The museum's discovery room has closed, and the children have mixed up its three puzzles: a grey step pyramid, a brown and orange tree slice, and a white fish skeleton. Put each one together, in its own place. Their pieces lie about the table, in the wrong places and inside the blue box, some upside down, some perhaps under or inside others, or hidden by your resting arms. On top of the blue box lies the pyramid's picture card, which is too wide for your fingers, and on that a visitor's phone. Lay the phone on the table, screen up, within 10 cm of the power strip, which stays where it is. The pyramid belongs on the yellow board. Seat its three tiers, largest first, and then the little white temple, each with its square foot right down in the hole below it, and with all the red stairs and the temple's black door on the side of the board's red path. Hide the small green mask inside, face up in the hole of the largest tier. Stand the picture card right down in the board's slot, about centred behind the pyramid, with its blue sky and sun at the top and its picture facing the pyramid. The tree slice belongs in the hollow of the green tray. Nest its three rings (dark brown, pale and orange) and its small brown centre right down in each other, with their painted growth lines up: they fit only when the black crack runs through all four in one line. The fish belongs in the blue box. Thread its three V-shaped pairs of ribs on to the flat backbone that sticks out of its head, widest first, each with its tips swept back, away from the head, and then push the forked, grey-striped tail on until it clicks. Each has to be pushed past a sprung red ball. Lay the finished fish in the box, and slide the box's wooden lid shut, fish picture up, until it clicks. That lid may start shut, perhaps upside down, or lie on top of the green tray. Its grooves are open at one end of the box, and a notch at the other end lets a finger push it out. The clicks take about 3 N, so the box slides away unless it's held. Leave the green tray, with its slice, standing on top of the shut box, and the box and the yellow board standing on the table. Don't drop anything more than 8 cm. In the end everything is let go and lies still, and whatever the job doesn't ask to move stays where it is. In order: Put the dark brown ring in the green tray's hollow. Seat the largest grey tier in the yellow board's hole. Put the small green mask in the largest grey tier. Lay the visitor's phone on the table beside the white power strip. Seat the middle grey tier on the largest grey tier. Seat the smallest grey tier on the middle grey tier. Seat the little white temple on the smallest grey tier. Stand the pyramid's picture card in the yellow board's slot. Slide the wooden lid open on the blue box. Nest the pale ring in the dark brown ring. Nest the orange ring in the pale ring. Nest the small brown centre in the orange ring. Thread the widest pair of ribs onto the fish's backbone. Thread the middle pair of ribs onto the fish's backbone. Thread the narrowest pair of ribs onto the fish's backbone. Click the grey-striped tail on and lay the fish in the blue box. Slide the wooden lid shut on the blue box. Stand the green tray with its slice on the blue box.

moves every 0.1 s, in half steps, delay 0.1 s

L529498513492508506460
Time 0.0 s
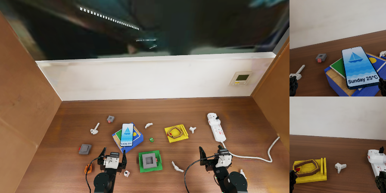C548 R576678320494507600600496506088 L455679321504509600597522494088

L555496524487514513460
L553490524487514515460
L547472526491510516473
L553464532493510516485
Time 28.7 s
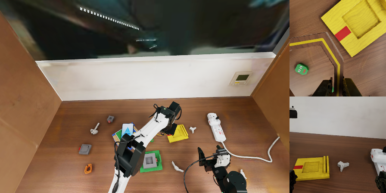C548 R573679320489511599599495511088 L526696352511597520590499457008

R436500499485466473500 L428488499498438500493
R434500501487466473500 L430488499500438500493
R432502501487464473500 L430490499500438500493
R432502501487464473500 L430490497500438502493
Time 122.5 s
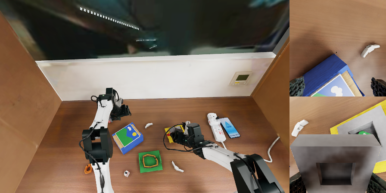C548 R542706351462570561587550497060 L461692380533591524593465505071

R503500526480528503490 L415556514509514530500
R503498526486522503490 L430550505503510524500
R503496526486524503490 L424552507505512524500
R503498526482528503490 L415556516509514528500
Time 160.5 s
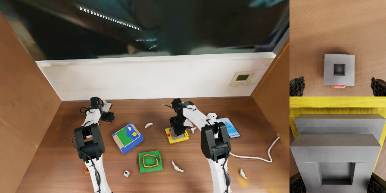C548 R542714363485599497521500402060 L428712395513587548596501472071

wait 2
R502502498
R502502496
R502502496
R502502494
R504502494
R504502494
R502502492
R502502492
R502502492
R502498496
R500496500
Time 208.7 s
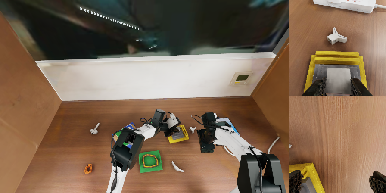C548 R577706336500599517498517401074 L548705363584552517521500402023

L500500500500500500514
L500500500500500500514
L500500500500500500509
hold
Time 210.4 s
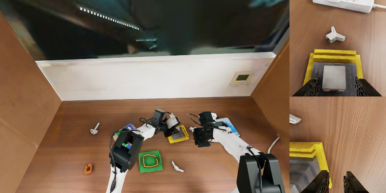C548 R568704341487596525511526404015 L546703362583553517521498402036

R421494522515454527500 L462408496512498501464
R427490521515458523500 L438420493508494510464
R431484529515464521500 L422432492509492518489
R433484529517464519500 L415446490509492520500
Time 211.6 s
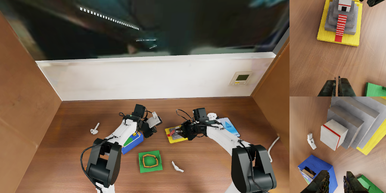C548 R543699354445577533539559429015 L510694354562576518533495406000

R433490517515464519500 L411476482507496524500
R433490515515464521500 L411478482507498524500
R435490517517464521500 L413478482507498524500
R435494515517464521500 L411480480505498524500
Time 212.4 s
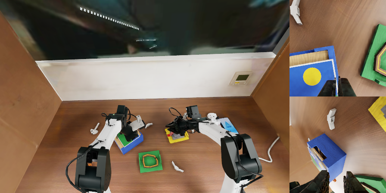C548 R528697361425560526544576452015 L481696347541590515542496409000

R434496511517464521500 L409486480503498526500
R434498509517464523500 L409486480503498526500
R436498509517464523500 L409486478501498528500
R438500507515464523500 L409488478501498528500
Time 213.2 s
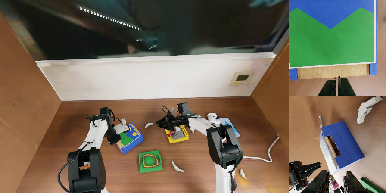C548 R513697367410543510540589477015 L452699343518598512550502413000

R448510496513468521500 L480526495494502510500
R438516499515462523500 L512524507498502502500
R428528501519456527500 L518514507
R430536493519456529500 L514508501
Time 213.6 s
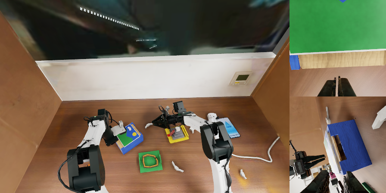C548 R507698370407536503535593487015 L447702342513599510551502414000

R448526490515464525500 L514500499
R461522486515468523500 L512498499
R467518487515472523500 L512498499
R469522489517474523500 L512498499
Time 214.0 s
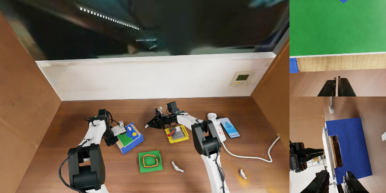C548 R499704370404527489528596497015 L448704343513599509551501414000

R471526485513476519500 L510498498
R475524483511478518500 L506498498
R479510489513486513500
R482496493515492511500 L500496500
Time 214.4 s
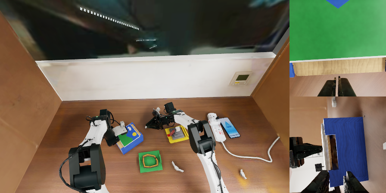C548 R497707370404522481521598505015 L449704342513599509550501414000

R484488495510496508500 L500496502
R487490489502498504500 L500496502
R489490484 L500496500
R489486484 L500496502
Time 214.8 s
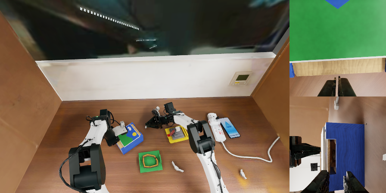C548 R496707372404521482519597513015 L449704342513599509550501414000

R487480487 L500496500
R487478487 L498496502
R487478487 L498496500
R489478486 L498496500
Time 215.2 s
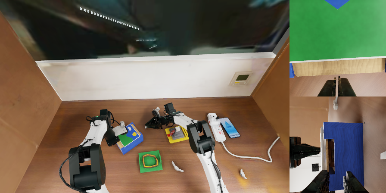C548 R496708372404521482519598511015 L449704342513599509550501414000

R489478488 L498496502
R494484494 L498496502
R500492496 L500496502
hold
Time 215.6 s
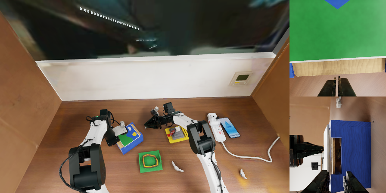C548 R494705370404520481518598513015 L449704342513599509550501414000

hold
hold
hold
hold
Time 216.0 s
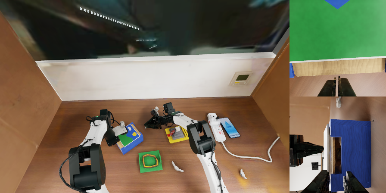C548 R494706370404520481518598512015 L449704342513599509550501414000

hold
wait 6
L504502502
L508504504
L510506508
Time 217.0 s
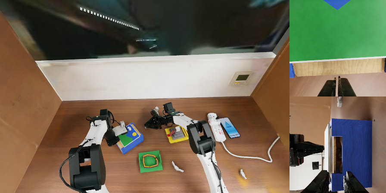C548 R494705370404520481518598512015 L450704342513599509550501413000

L510508510
L513508513
L517508517
L519508519
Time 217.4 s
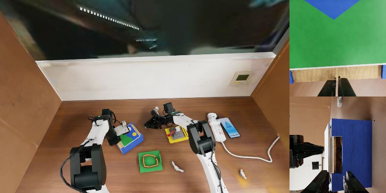C548 R494705370404520481517598512015 L451704343513599509550501413000

L519510523498498498500
L519514523
L521518521494498498500
L525520521494498498500
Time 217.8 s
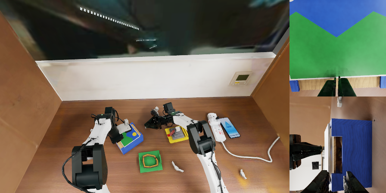C548 R494705370404520481517598512015 L455702346513598511549503413000

L527520523494498498500
L521520517494496498500
L517520515494496500500
L515520513494496500500
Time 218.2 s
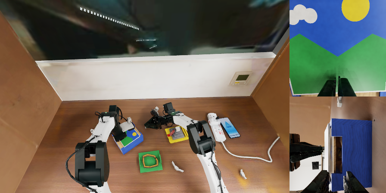C548 R494705370404520481517598512015 L459702349514598511549503413000

L515520515494498500500
L513520513494498500500
L509520512494498500500
L506520510492498500500
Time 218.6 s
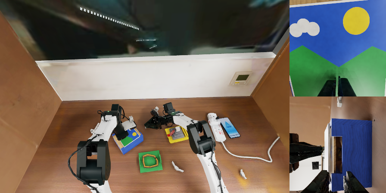C548 R494705370404520481517598512015 L462702351514598512550503413000

L508522510492498500500
L506522508494498500500
L506522504494498500500
L502522502492498500500
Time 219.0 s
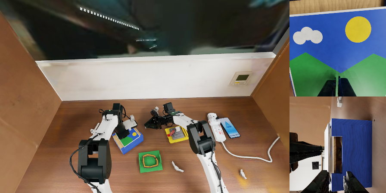C548 R494705370404520481517598512015 L463702352514598512550503413000

L500522502492500500500
L500522502494500500500
L500522502494500500500
L500520498494500500500
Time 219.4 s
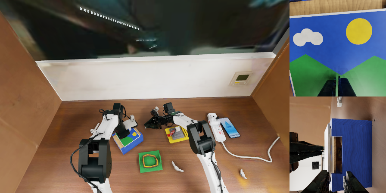C548 R494705370404520481517598512015 L463703352514598511550503414000

L500512500
L500510500
L500510500
L500510498
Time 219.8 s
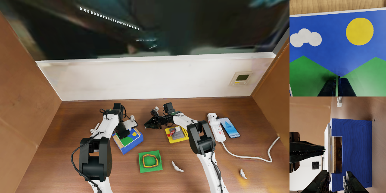C548 R494705370404520481517598512015 L463703352514599510550502414000

L500510498
L490494500502500500500
L482478503508502502500
L477478489506502502500
L475476475502502502500
L456478460
L442480451
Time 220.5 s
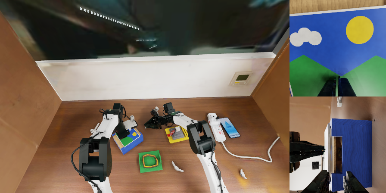C548 R494705370404520481517598512015 L462703352514599510549501413000

L450480458
L456482462504502500500
L462484464
L462484464
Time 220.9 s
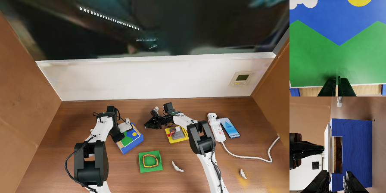C548 R494705370404520481517598512015 L455703347513599509550501414000

L470482467
L481486481508504498500
L488490491510502496500
L492492492508502496500
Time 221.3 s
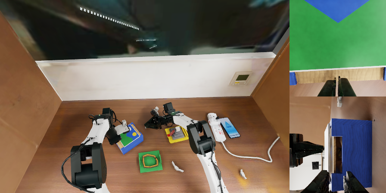C548 R494705370404520481517598512015 L451704344513599508550501413000

L496492492508502496500
L498496490508502494500
L500500492504500496500
L500500494500498498500
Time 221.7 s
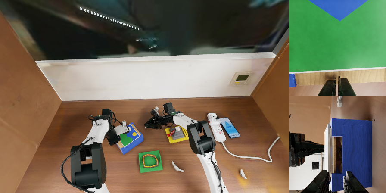C548 R494705370404520481517598512015 L451705344513599510550502413000

L500498496498498500500
hold
L498496498
L496496500
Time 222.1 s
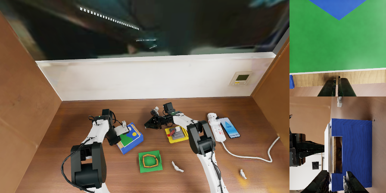C548 R494705370404520481517598512015 L451706344513599509550501413000

L496496500
L498496500
L498496500
L498496500
L498496500
L498496500
L498496500
L498496500
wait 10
L506494510502498500500
L513492521504498500500
L519494523
L527500519
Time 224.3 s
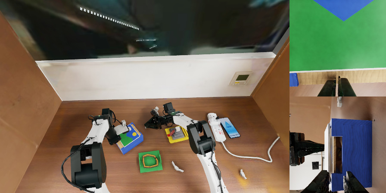C548 R494705370404520481517598512015 L451704345513599511551503414000

L528510507496500498500
L526512503492500496500
L530512509492500496500
L537516516492500498500
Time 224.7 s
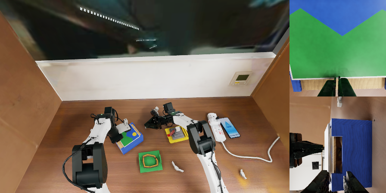C548 R494705370404520481517598512015 L454703347513599511551503414000

L541516522
L539516522
L529516517
L525516513
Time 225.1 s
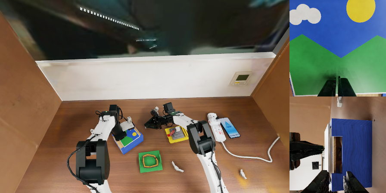C548 R494705370404520481517598512015 L459703350513599510550502414000

L523518513
L523518513
L523518511
L518518509496498502500
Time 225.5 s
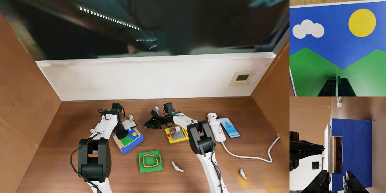C548 R494705370404520481517598512015 L462703352513599510551502414000

L516518509
L510520504496500500500
L504520500498502496500
L504520498
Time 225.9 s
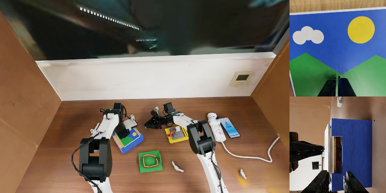C548 R494705370404520481517598512015 L463703352512599510551502414000

L504522498
L506522496496504496500
L506522494496504496500
L506522494496504496500
L506522494496502496500
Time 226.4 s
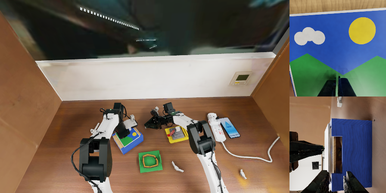C548 R494705370404520481517598512015 L463703353512599511551503414000

L506522492494502496500
L506518492494502496500
L504514494
L504514494
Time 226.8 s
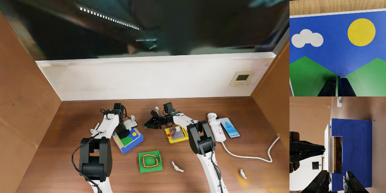C548 R494705370404520481517598512015 L463703353513599511550503414000

L502512494
L494496496500500500500
L486482501506502500500
L480468499508500502500
L472456495510500502500
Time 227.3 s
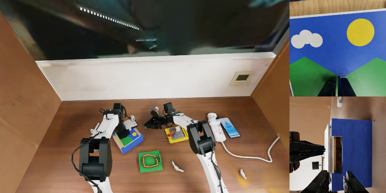C548 R494705370404520481517598512015 L463703353514598511549502413000

L467468475506498500500
L466480457502500498500
L464484454500500498500
L462480462
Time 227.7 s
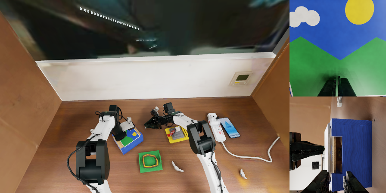C548 R494705370404520481517598512015 L459703349515598510550501413000

L456480466
L454480466502500502500
L467480477
L480484495508502502500
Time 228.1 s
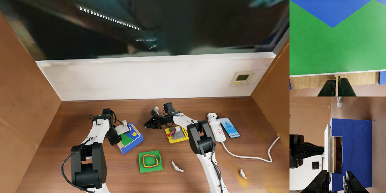C548 R494705370404520481517598512015 L453704343517598508551498414000

L488490507514502501500
L496492506512502501500
L504488506510504502500
L510490504506504504500
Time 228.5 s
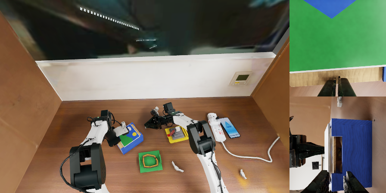C548 R494705370404520481517598512015 L452706343517598509549499413000

L508490504506504504500
L502496506504500504500
L500500508502498506500
L498504510498496506500
L496508510498496508500
L497508512498496508500
L496508510498496508500
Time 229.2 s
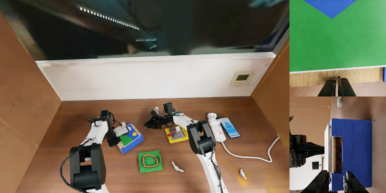C548 R494705370404520481517598512015 L452706343517598510549500413000

L496506510498496508500
L496506510498498508500
L496506510498498506500
L496506510498498506500
L496508510498498508500
L496506510498498508500
L500504508498498504500
L504500504500500502500
L506502508
L508502510
L511504514498498504500
L513504517
L515504519498498506500
